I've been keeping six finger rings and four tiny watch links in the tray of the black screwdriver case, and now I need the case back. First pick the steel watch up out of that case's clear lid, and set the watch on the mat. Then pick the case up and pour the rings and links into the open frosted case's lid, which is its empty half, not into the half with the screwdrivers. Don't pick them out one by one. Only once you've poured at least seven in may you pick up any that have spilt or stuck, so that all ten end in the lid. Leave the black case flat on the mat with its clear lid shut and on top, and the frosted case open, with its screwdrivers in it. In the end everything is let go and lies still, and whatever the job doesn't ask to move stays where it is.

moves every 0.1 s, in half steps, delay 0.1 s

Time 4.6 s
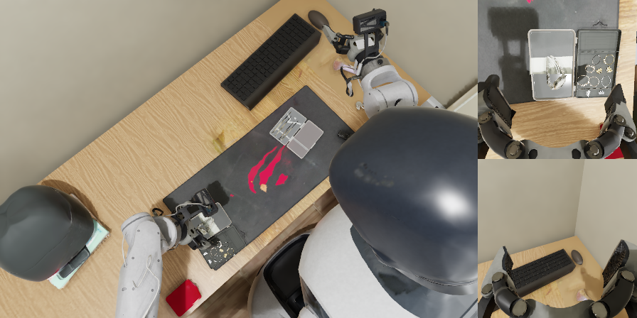C574 R562712404468504595595501532121e617758292 L471786282545586522554493416116e449703195

L506534500500500500460
L503536500500500500460
L501536498498500499470e495500514
L501534498498498499484e494494516
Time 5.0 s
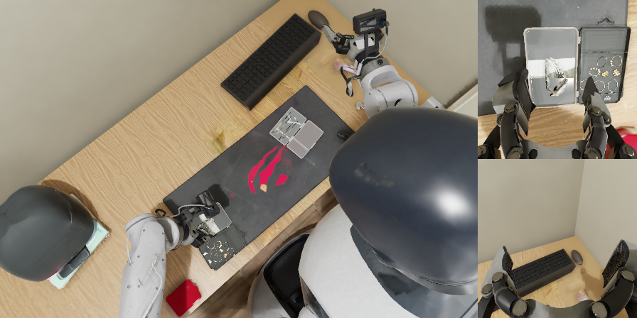C574 R562712404468504595595501532121e617758292 L472792282546586522554493416059e450706197

L496526499
L498518499
L499512502
L500512500
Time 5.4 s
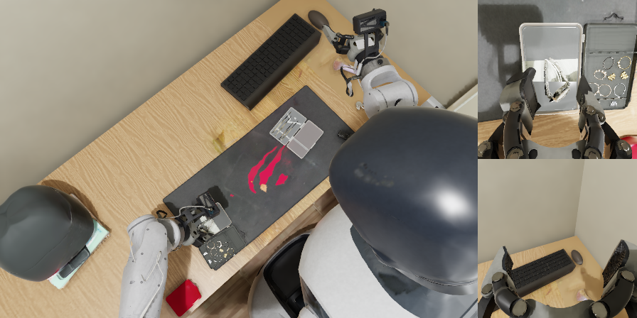C574 R562712404468504595595501532121e617758292 L472796282546586522554493416050e449705199

L498508499500500500469e493488508
L501504498500500500469e495486506
L496500499500500503480
L497500500500500503485
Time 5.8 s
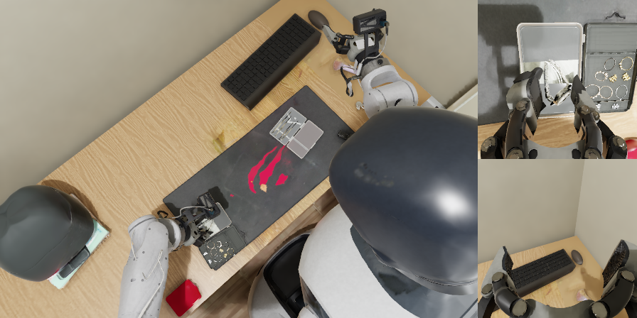C574 R562712404468504595595501532121e617758292 L472797282546586522554492416034e448704200

L498500499499500502485
L498500499500500500485
L500486500
L498472499
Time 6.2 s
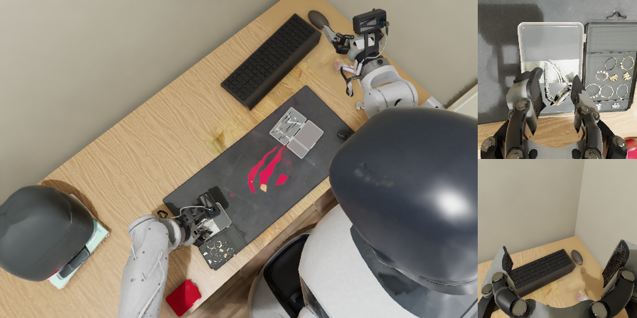C574 R562712404468504595595501532121e617758292 L472797282545586522554493416034e448704200

L500452500
L500438503
L499456504
L498482506e496484502
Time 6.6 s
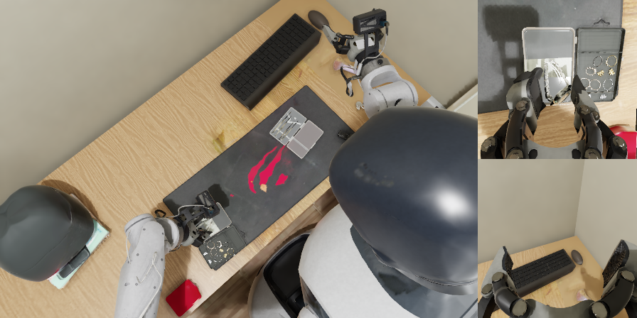C574 R562712404468504595595501532121e617758292 L472790281546586521554492417034e448701198

Le496490505
hold
hold
hold
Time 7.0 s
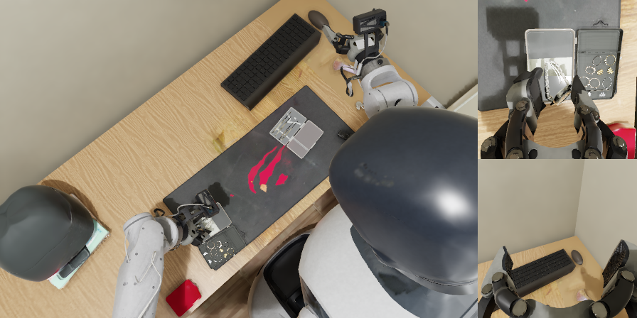C574 R562712404468504595595501532121e617758292 L471787282545586522554493416034e447699199

L496500531
L493502560500496500490
L494500559
L493502560502496501490
L491504569
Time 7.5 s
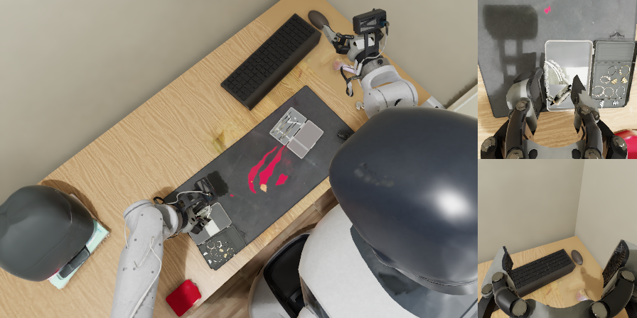C574 R562712404468504595595501532121e617758292 L471788291545586523556492417034e447701206

L491502577502496501490e499498574
L492498552e498488554
L490508545
L492518546499498502490
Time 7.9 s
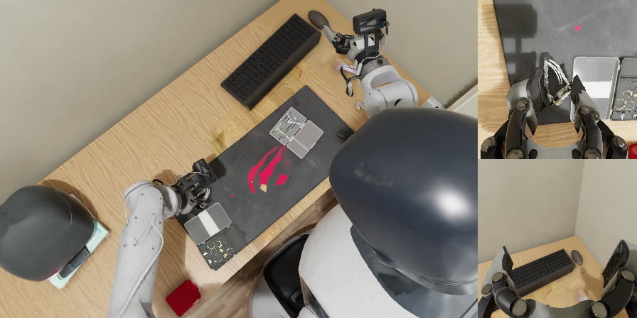C574 R562712404468504595595501532121e617758292 L469789304544586524558493419034e447701218

L496516544
L495514536
L496510523498498499490
L501514511e502490523
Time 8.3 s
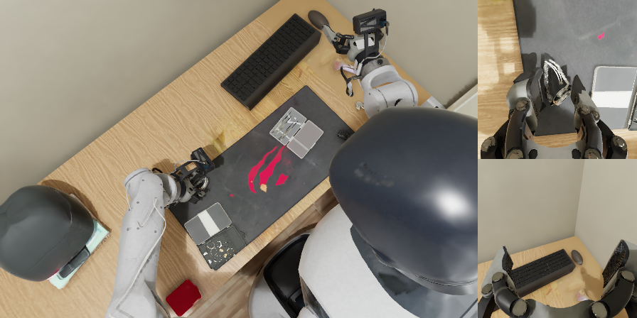C574 R562712404468504595595501532121e617758292 L468791312544587525559493420034e448703226

L499518504e501486520
L496518502
L496516502
L499514502
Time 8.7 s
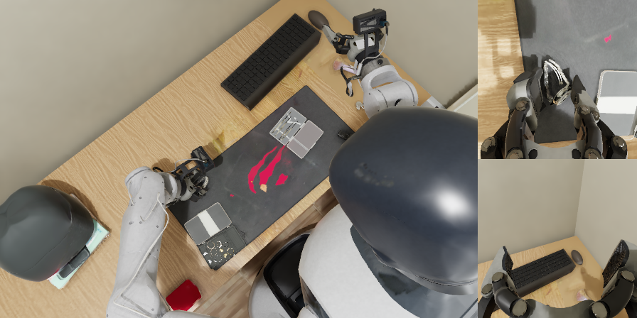C574 R562712404468504595595501532121e617758292 L468794313544586525559492420034e449702229

L500516500
L500516500e501490514
L500514500e501484517
L496506499500502503515
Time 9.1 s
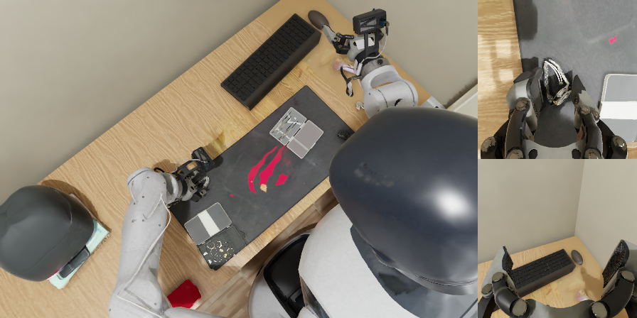C574 R562712404468504595595501532121e617758292 L468797313545586525559492420034e449703231

L494502500500500503515
L497500500500500500512
hold
hold
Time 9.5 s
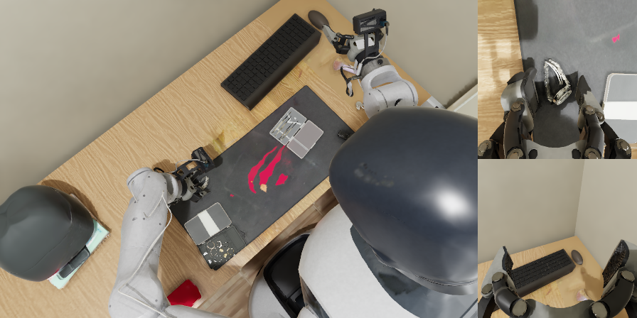C574 R562712404468504595595501532121e617758292 L468798314544586525560493420047e449701232

hold
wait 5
L501466498
L501430498
L510444477503504503481
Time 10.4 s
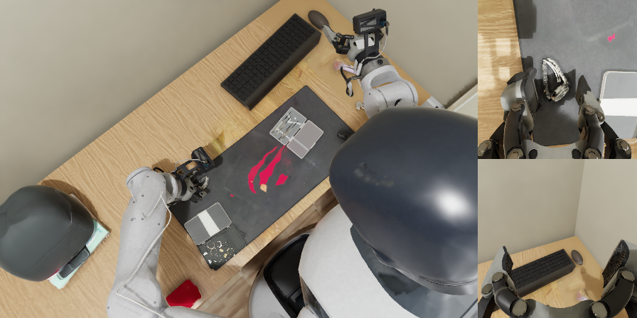C574 R562712404468504595595501532121e617758292 L468794313544586524559492420047e449700230

L518476458507506504481
L522498447506506502487
L520500456
L512500474
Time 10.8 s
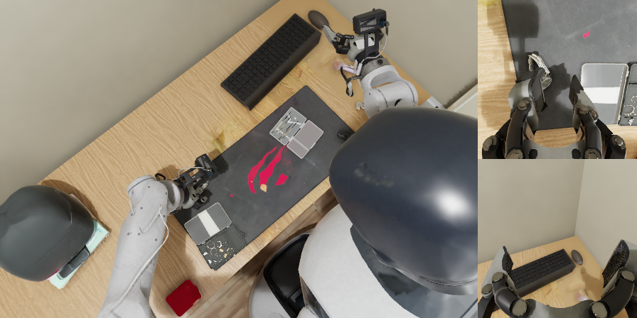C574 R562712404468504595595501532121e617758292 L471788306543586526557497418030e446695222

L508502478502502501487e496484486
L508504478503502503487e496484486
L508504478502502501491
L507502482
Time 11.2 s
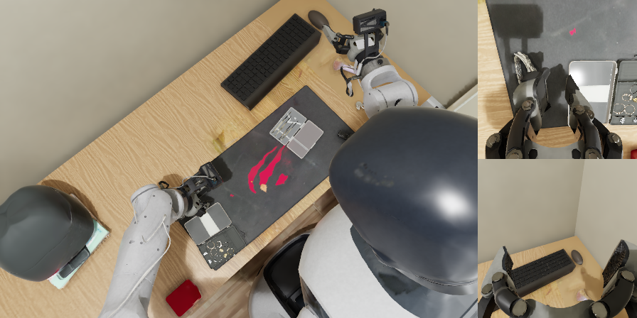C574 R562712404468503595595501532121e617758292 L473789301543587526555498417018e445693218

L506502487502502501500
L506504487
L506502487
L506504484
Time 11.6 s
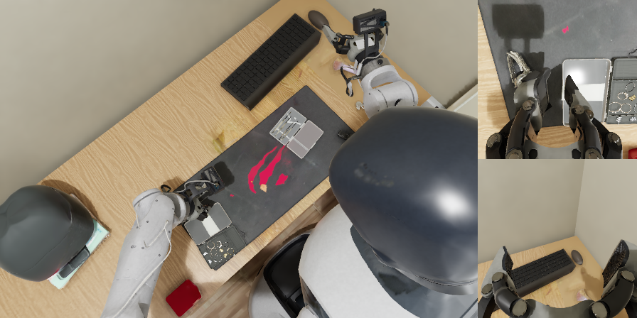C574 R562712404468503595595501532121e617758292 L474789299542587527554499416017e445692216

L505504488502500501500
L505502494e499488502
L504500498e499488504
hold
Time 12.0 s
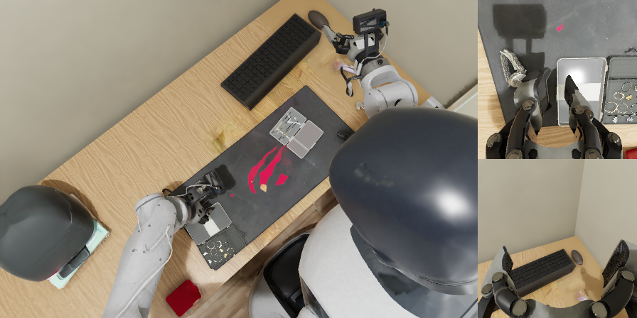C574 R562712404468503595595501532121e617758292 L474790297542587527554500416017e445692215

hold
hold
L502514501
L500530500
L500536497
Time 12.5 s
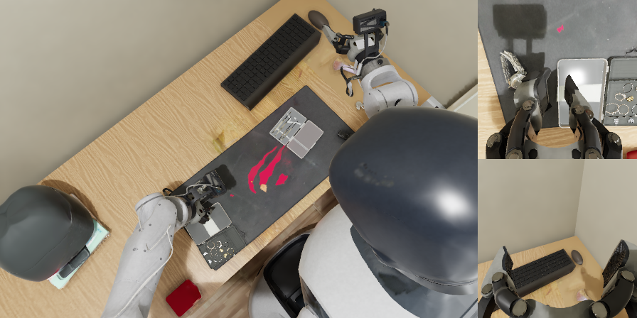C574 R562712404468503595595501532121e617758292 L475791297542587527554500416017e445692216

L498534496
L498526499
L498522499
L498516499
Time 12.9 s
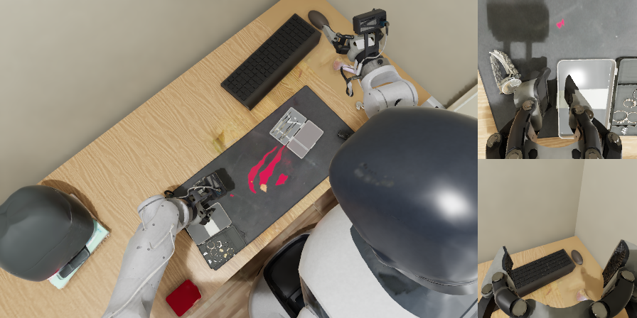C574 R562712404468503595595501532121e617758292 L475797297542587527554500416017e445694217

L498512496
L498506499500500500495
L498504499500500500495
L498504499500500500493
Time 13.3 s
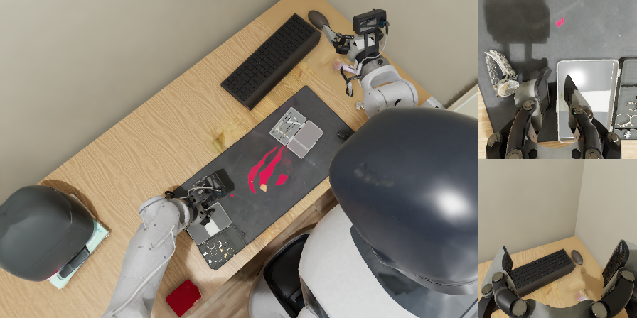C574 R562712404468503595595501532121e617758292 L475798297542586527554500416014e445695218

L498504499500500500494
L498502499499500502495
L498502499500500500495
hold
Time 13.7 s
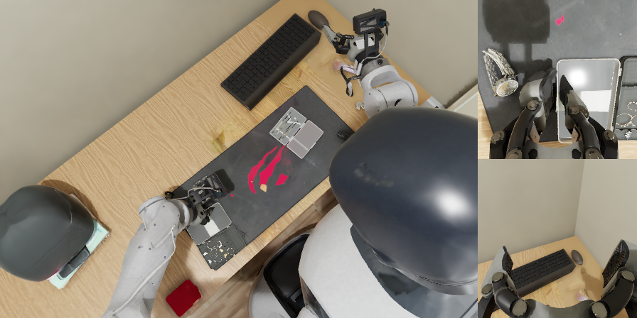C574 R562712404468503595595501532121e617758292 L475799297542587527554500416003e445695218

hold
hold
hold
L498486499499500502505
L498472499
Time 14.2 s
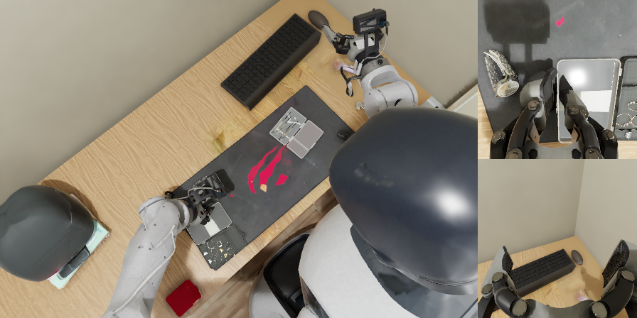C574 R562712404468503595595501532121e617758292 L474798297542587527554500416002e445695218

L502446504
L502432504
L501450508
L502480507
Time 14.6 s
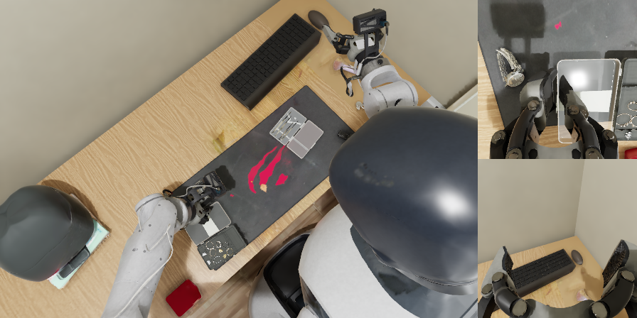C574 R562712404468503595595501532121e617758292 L474791296541587526554499416002e445691215

L503494503
L503496500
L502496501
L503496503
L503496503
L502496501
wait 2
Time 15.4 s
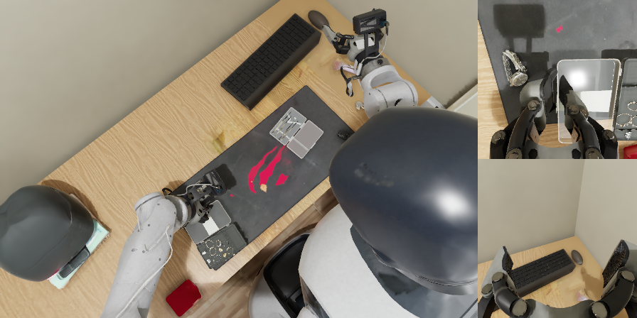C574 R562712404468503595595501532121e617758292 L474788297542587527554500416002e444690215

hold
L513498527500494500490
L528498553502490501499
L527498548504494501499
L526498544502494501499
L529500555500490503499
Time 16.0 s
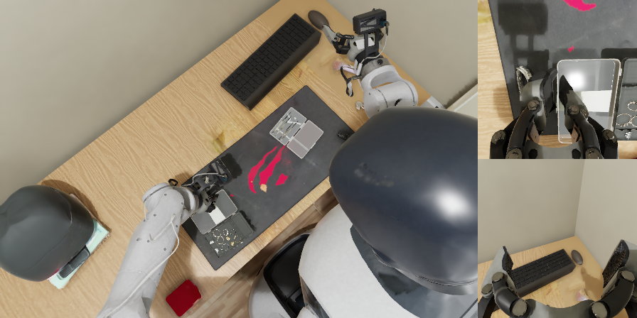C574 R562712404468503595595501532121e617758292 L479787305539587530559502419002e445691220

L540496567503492503499
L522500538
L521502537502494501499e509522523
L526502552502490501499e514528533
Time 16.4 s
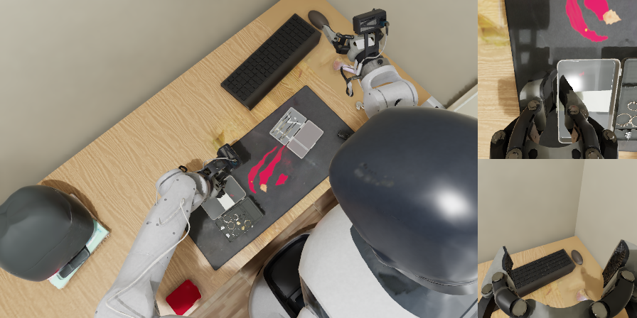C574 R562712404468503595595501532121e617758292 L484787315536587533563504422002e446693228

L543498567503490500499
L524500539502494501499
L522500538502494501499
L526502552500490503499
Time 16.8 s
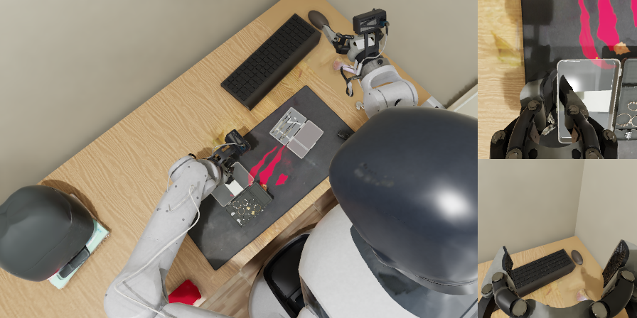C574 R562712404468503595595501532121e617758292 L490786325533587537567505426002e449696235

L541498565503490503499
L525500541
L522502538502494501499e519522527
L526502552502490501499e527526536
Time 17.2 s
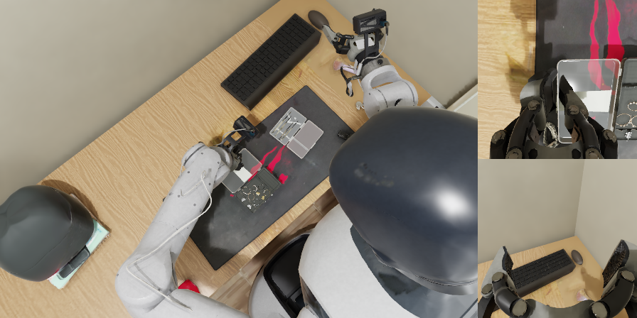C574 R562712404468503595595501532121e617758292 L495786335529587540571508430002e453698243

L541498565503490500499
L525500538
L522500538502494504499
L526500552503490505499
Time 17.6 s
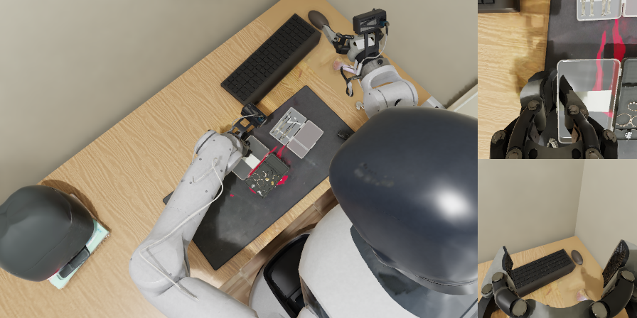C574 R562712404468503595595501532121e617758292 L500785345526587543575510435002e458701250

L544496565505490504499
L525500538502494501499
L524500537503494503499e531520525
L526500552505490507499e544522535
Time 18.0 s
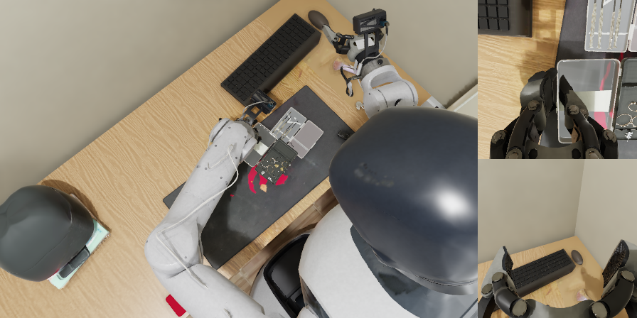C574 R562712404468503595595501532121e617758292 L506784355521586546578514439002e465703258

L545498563506490505499
L528500538502494504499
L522500535503494505499
L522498545506490508499
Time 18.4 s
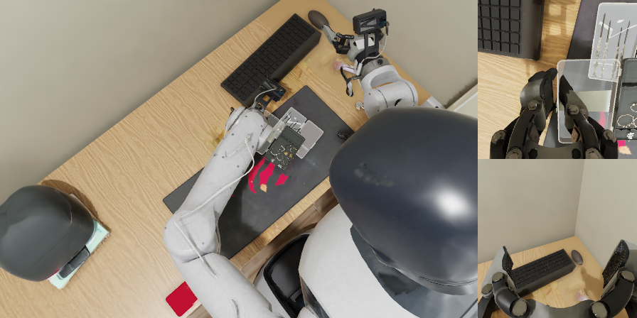C574 R562712404468503595595501532121e617758292 L512784365515586550581519444002e473706265

L534498546506492508499
L526502534505494507499
L513504522502496504499
L511504518500498506499
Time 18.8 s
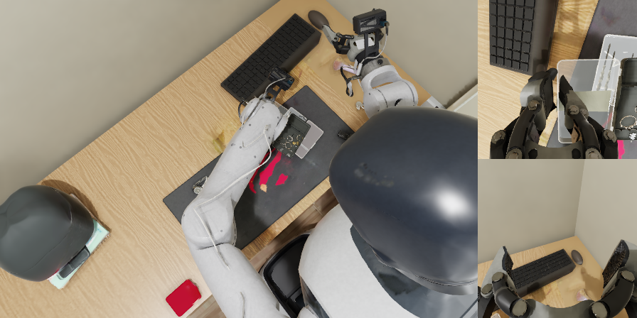C574 R562712404468503595595501532121e617758292 L517783373508584554583525449002e481706271

L510502516502496507499
L512502516503496505499e525512508
L508502512e520512504
L508504509
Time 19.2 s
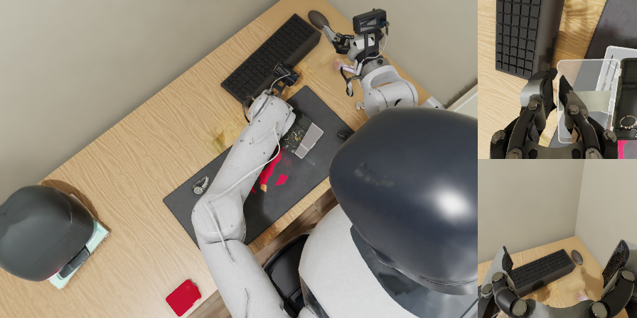C574 R562712404468503595595501532121e617758292 L518782377504583555582529451002e485707273

L508502509502498501499
L508502512502498504499
L509502511502498504499
L506502505
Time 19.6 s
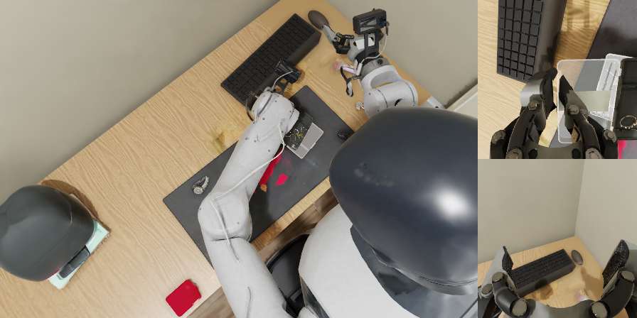C574 R562712404468503595595501532121e617758292 L520782379503583556583530452002e489707274

hold
L498504499
L498504499
L498504499
hold
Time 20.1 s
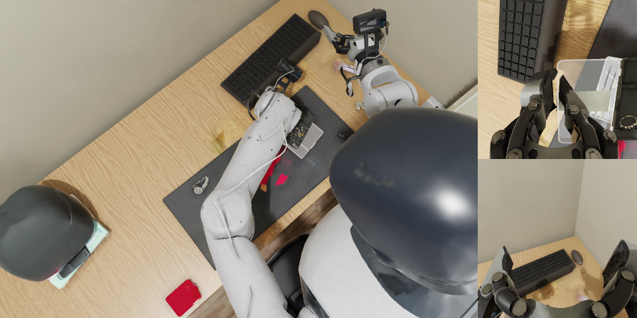C574 R562712404468503595595501532121e617758292 L521782380502582557583531453002e490707275

hold
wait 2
L509488502508504509499
L519474503513508519499
L533464499516514524499
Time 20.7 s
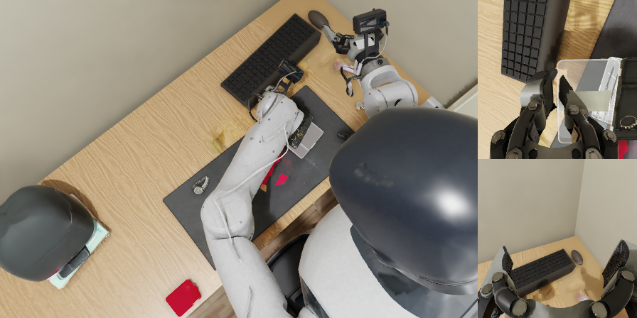C574 R562712404468503595595501532121e617758292 L521781380498581559581536453002e490707275

L531460501517516526499
L535462499517516526499
L531462498519514527499
L539464494519516527499
